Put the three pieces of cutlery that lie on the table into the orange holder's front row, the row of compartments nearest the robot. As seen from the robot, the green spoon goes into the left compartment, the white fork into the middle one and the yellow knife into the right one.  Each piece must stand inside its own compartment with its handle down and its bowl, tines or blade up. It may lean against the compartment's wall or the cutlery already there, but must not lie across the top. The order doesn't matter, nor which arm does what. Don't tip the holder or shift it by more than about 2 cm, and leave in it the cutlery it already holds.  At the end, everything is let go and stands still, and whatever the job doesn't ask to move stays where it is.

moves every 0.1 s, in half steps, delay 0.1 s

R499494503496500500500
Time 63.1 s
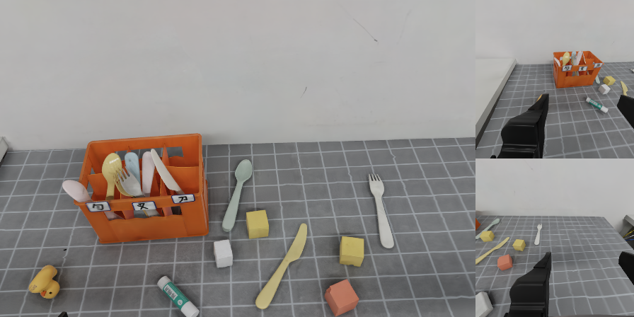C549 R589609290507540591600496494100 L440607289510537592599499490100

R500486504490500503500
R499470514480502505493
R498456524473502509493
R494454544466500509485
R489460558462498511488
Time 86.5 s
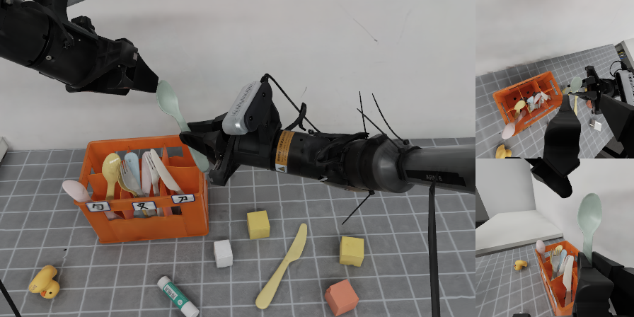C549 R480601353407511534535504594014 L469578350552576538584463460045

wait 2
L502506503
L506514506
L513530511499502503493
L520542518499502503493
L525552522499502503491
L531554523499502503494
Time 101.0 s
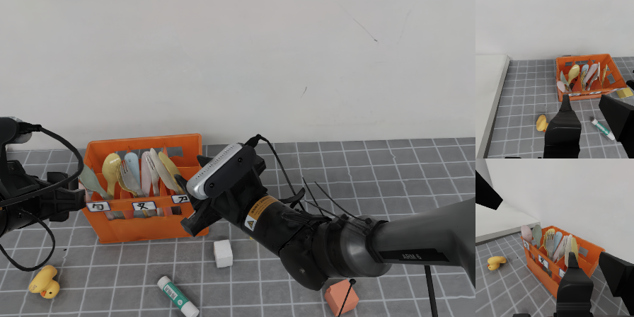C549 R481610344428519567567494574042 L441599328505568573600500493045

R567448441470506485500
R558468449470504485500
R544482457474504488500
R525494475484502493500
R513500487491502496500
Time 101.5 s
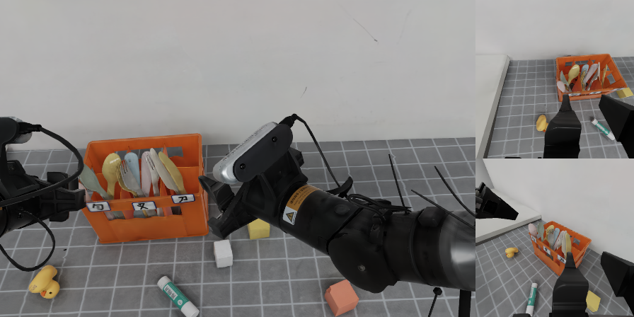C549 R492600334432534565569499573045 L441599328505568573600500493045

R506500494
R503498498
R503496498
R503496498
R502496499
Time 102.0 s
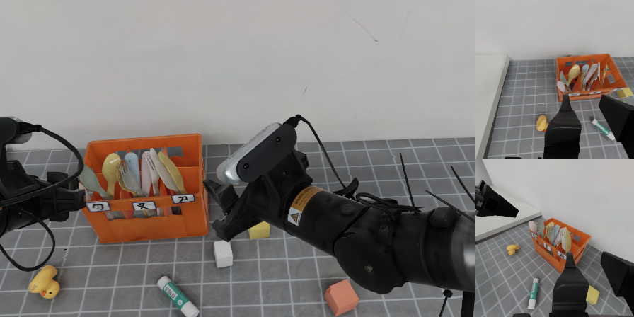C549 R493601333433536564569500572045 L441599328505568573600500493045

hold
hold
hold
hold
hold
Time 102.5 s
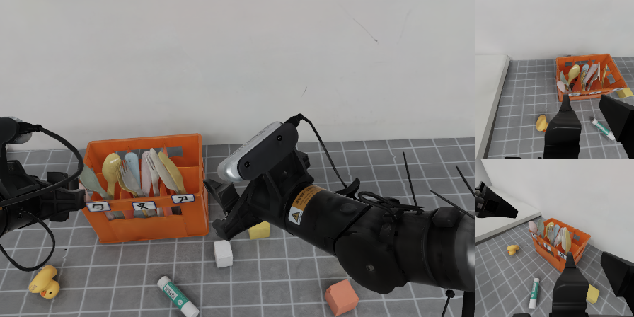C549 R493600333433537564569501572045 L441599328505568573600500493045

hold
hold
hold
hold
hold
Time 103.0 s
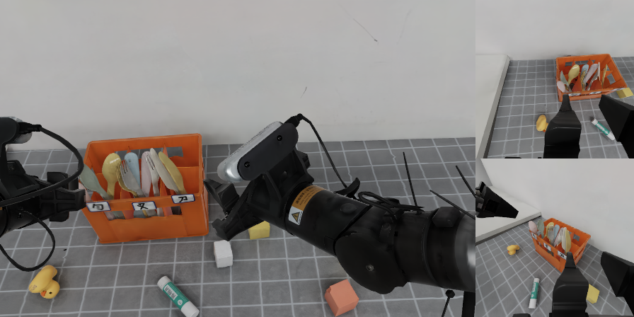C549 R493600333433537564569501572045 L441599328505568573600500493045

hold
hold
hold
hold
hold
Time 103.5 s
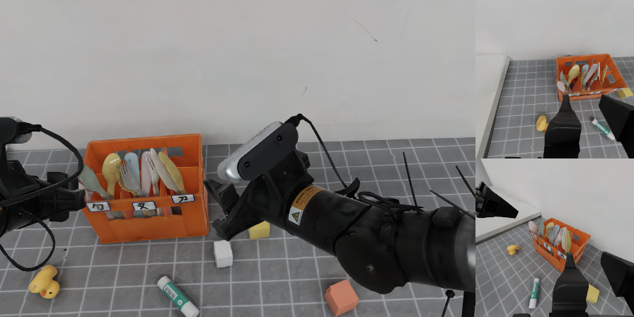C549 R493600333433537564569501572045 L441599328505568573600500493045

done
